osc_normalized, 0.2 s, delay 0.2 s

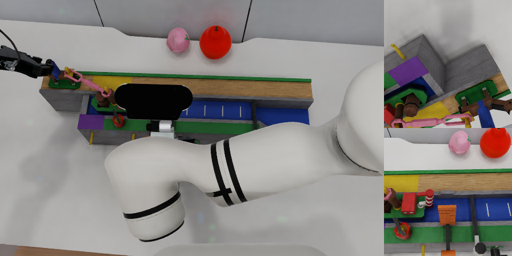R 329 93 171, 48 2 -88, 6 -100 0, 28. L 454 359 213, 45 -24 -86, 46 89 -1, 25. Camera 112 40 771, 38 2 -93, 6 -100 0

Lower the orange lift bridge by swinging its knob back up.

[0.071, -0.312, 0.061, -0.012, 0.060, 0.059, -0.08, -0.206, -0.241, -0.056, -0.003, 0.061, 0.136, 0.22]
